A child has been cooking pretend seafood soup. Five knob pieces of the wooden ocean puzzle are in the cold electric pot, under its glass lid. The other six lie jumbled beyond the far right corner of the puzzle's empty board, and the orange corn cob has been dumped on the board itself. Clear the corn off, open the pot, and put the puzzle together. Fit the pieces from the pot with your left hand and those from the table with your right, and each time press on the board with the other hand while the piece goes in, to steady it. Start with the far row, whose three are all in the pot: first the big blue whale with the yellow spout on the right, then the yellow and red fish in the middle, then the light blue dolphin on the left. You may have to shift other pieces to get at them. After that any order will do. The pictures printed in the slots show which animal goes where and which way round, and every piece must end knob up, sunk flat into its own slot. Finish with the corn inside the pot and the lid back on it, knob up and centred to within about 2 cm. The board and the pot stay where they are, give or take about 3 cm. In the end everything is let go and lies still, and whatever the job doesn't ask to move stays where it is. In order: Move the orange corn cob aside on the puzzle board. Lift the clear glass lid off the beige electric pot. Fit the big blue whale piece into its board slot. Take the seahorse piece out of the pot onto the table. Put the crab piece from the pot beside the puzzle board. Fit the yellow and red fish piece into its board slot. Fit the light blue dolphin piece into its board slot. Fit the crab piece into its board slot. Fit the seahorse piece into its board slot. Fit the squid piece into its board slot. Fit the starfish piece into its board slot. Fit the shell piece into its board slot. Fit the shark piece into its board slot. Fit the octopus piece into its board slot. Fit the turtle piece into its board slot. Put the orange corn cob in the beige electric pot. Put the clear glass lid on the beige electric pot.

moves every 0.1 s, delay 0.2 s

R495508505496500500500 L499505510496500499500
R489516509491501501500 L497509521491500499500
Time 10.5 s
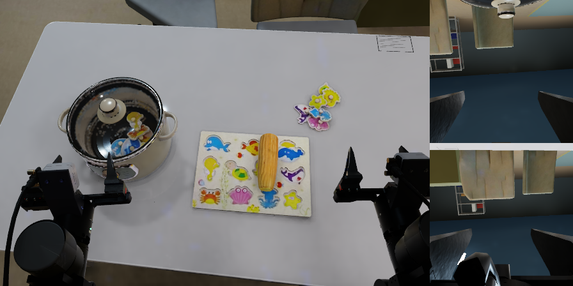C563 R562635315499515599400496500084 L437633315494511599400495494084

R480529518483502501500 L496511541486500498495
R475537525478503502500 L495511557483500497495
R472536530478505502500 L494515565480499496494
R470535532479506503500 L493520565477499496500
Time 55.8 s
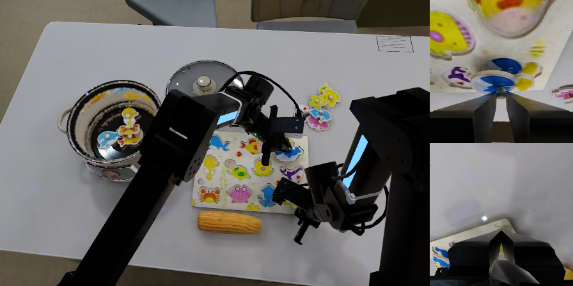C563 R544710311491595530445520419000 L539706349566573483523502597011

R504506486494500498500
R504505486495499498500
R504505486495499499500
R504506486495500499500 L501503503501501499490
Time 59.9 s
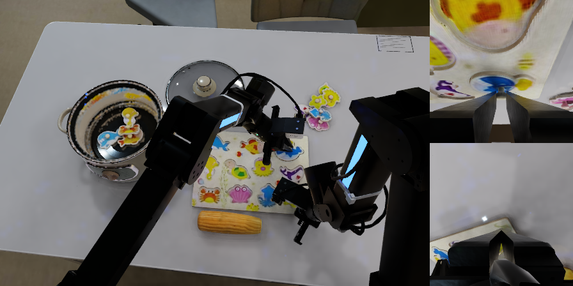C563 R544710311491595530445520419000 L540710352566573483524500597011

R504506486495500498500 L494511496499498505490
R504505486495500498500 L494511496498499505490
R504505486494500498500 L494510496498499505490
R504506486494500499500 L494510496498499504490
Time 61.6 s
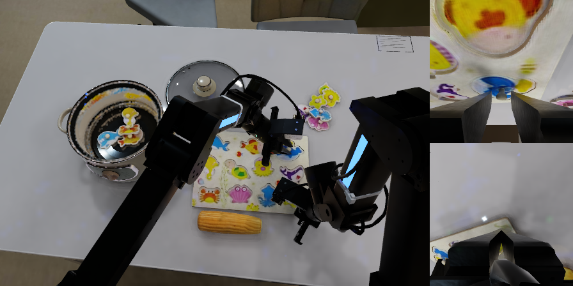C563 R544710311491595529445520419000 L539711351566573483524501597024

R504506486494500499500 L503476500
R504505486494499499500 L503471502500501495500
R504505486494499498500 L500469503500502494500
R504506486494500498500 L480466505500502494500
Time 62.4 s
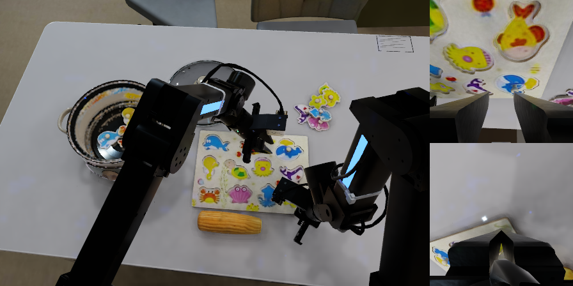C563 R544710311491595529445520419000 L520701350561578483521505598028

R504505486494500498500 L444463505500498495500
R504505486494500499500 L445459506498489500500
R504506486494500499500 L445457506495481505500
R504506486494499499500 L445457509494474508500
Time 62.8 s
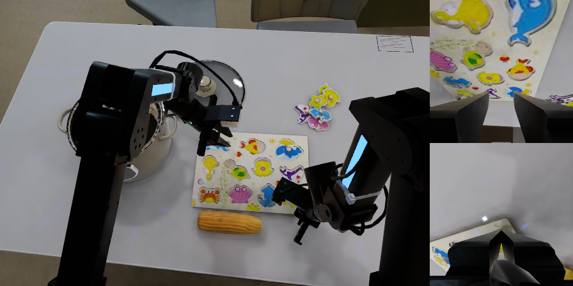C563 R544710311491595530445520419000 L496693351560579484517507598028

R504505486495499498500 L444458509494469509500
R504505486495500498500 L445463517495464509500
R504506486494500498500 L446466525496460510500
R504506486494500499500 L447473537498454509500
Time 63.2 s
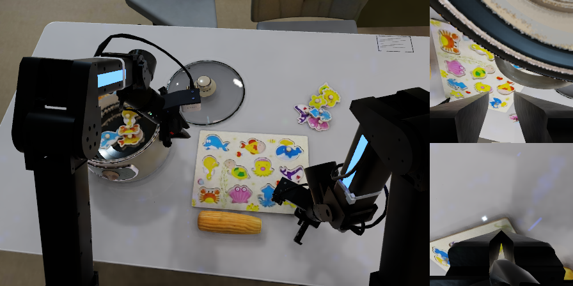C563 R544710311491595530445520419000 L471681352548587496480516597028

R504505486494499499500 L448477546500449508500
R504505486494499499500 L449489548504446505500
R504505486494500498500 L453497545508445502500
R504506486495500498500 L462519535511448499500
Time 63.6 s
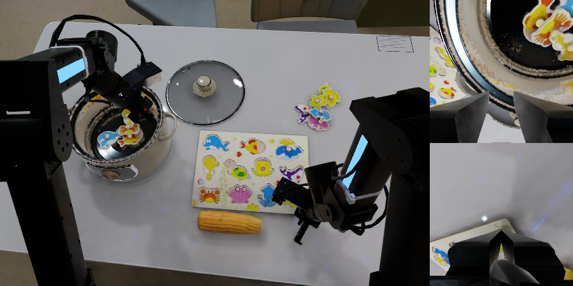C563 R544710311490595529445519419000 L445675365525595517421510560028

R504506486495499498500 L468534529514450497500
R504505486495499498500 L482536523514465496500
R504505487494500498500 L491527523513478495500
R504505486494500498500 L499512522511491495500
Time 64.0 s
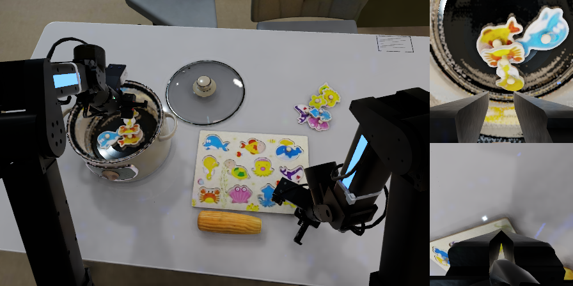C563 R544710311491595530445520419000 L431690369504595532400502504028

R504505486494500498500 L503504518508497496500
R504506486495500499500 L505496516507501497500
R504506486495500499500 L506492515506502497500
R504505486494499499500 L507490515506502496500
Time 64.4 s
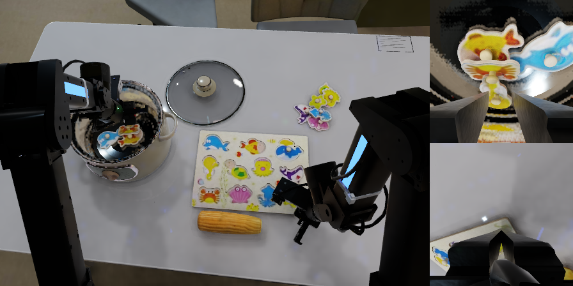C563 R544710311491595530445520419000 L429697371501593537400503495028

R504505487494499498500 L507490514506502496500
R504506486494500498500 L507490513506502496500
R504505486494500498500 L508490513506502496500
R504505486495499498500 L506492510504501497500
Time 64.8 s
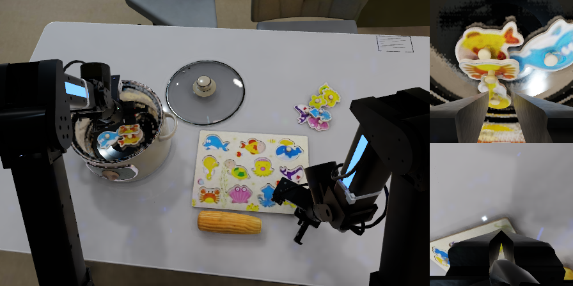C563 R544710311491595529445520419000 L429697372501593538400503495028

R504506486495499498500 L504493507503501498500
R504505486495500498500 L503495504
R504505486494500498500 L502497502
R504505486494500499500
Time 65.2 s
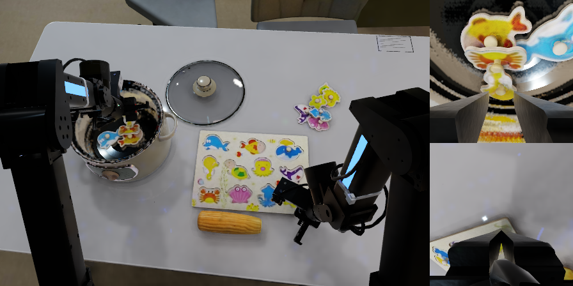C563 R544710311491595530445520419000 L430695375504591541400506496028

R504506486494500499500
R504506486494499499500
R504505486494499498500
R504505486495500498500
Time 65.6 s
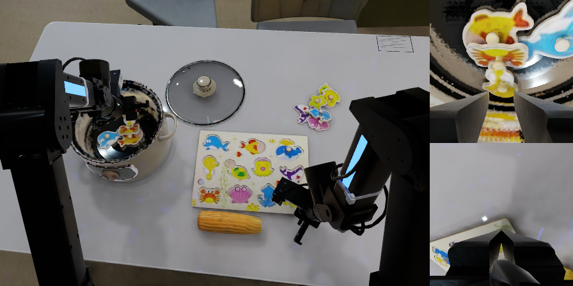C563 R544710311491595530445520419000 L430695375504591542400506497028

R504506486494500498500 L499503500
R504505486494499499500 L499506501500500501500
R504505486494499499500 L498507501
R504506486495500499500 L498510500
R504506486495500498500 L498511499
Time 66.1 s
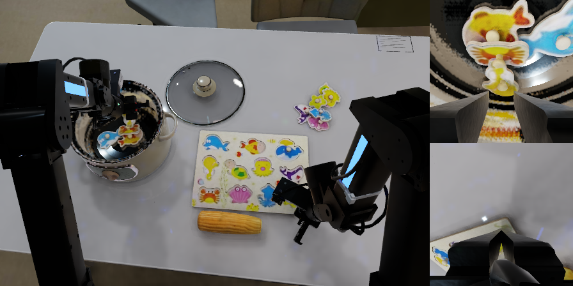C563 R544710311490595529445519419000 L431695376504590542400506497028

R504505486495500498500 L498510499
R504505487494499498500 L498510499
R504505486494499498500 L498511499
R504506486494500498500 L498509499
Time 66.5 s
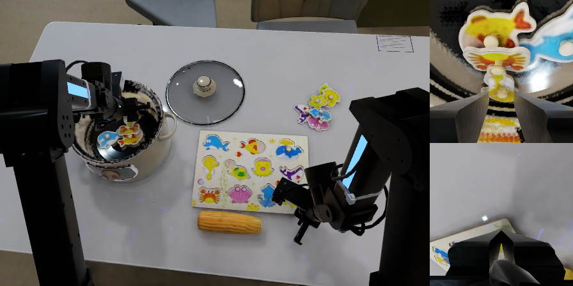C563 R544710311491595530445520419000 L430698376504590542400506497028

R504506486494500499500 L500500500500500500500
R504505486495500498500
R504505486495499499500
R504505486494499498500
R504505486494500498500 L500500499500500500485
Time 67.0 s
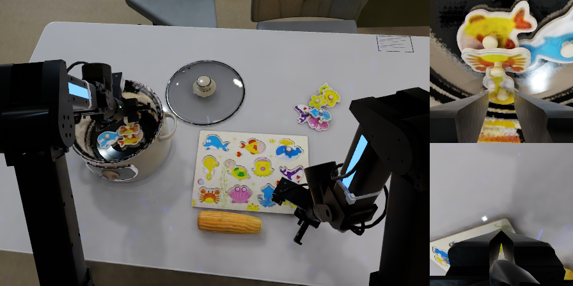C563 R544710311491595530445520419000 L430698376504590543400506497028

R504506486494500498500 L500499499500500500485
R504506486495500499500 L499500499499500500478
R504505486495500499500 L499500500500500500485
R504505487495500499500 L499500500500500500490
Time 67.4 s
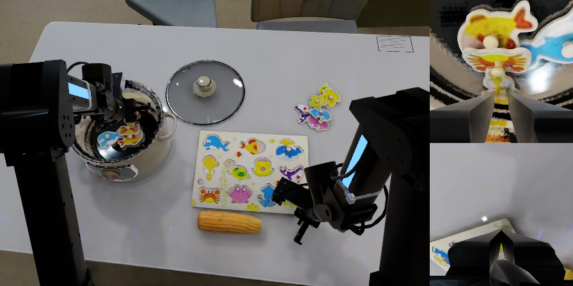C563 R544710311491595530445520419000 L431698376505590543400507497013

R504505486494500498500 L499500500500500500490
R504505486494499498500 L499500500500500500490
R504506486494499498500 L498498503
R504505486494500499500 L498496505
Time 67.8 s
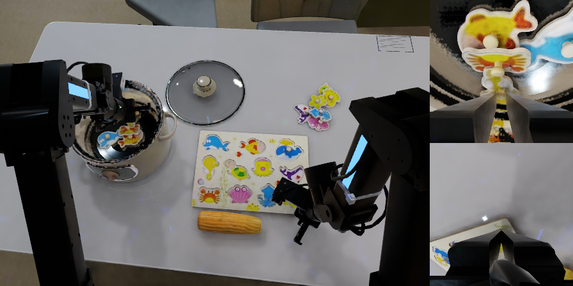C563 R544710311491595530445520419000 L431698376505590543400507497011

R504505486494500499500 L498494505
R504506486494499499500 L499493504
R504506486494499498500 L499487502
R504505486495500498500 L500480500
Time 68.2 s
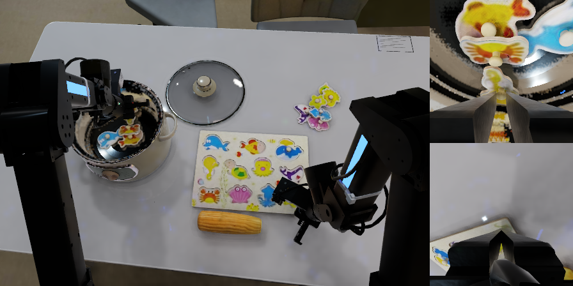C563 R544710311490595529445520419000 L430696378505590543400507497011

R504505486495500498500 L500476500
R504505486494499498500 L500476500
R504505486494499498500 L500487498
R504506486494500498500 L500496498
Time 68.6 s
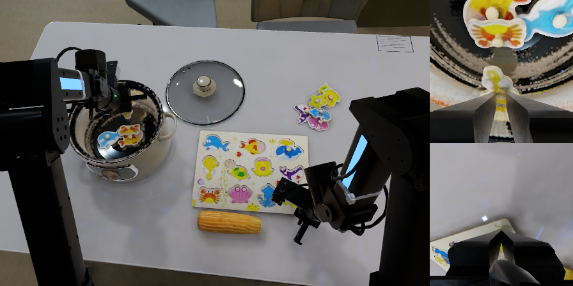C563 R544710311491595530445520419000 L430689378505590543400507497011

R504506486495500499500 L500501498
R504505486495500499500
R504505487495500499500
R504505486494499498500
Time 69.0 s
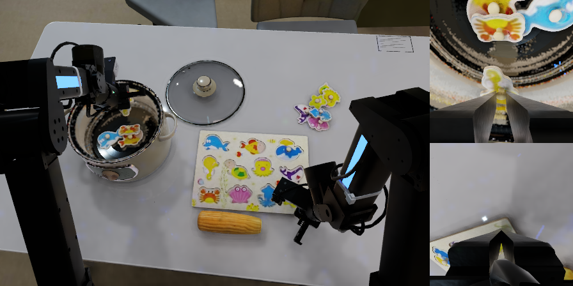C563 R544710311491595530445520419000 L430686378505590543400507497011

R504505486494499498500
R504506486494500498500
R504506486494500499500
R504505486494499499500
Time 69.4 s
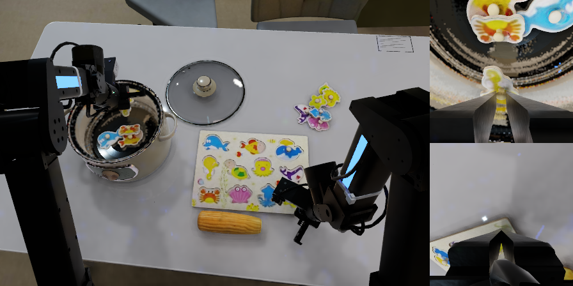C563 R544710311491595530445520419000 L430686378505590543400507497011

R504505486495499499500 L500492499
R504505486494500498500 L500485499
R504505486494500498500 L502472487500495498490
R504506486494499498500 L504465474500491496490
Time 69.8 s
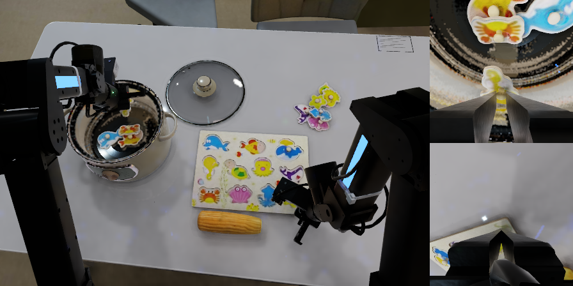C563 R544710311490595530445520419000 L430684377505591542400507497011

R504506486495499498500 L505467457499484493490
R504505486495500498500 L506474446499480492490
R504505487495500498500 L505487439499478494490
R504505486494500498500 L503495439500478496490
